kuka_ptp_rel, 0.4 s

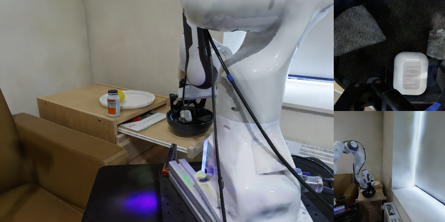R joints 18 39 -23 -136 -47 198 45, 528 24 55, 34 0 -94, -5 100 -2, 64. Camera -412 173 412, 94 -7 -34, -7 -100 0

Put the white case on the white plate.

PTP_REL {A1 -0.45, A2 -0.32, A3 0.65, A4 -0.34, A5 1.18, A6 -0.25, A7 -1.31}
GRIP(64.2)
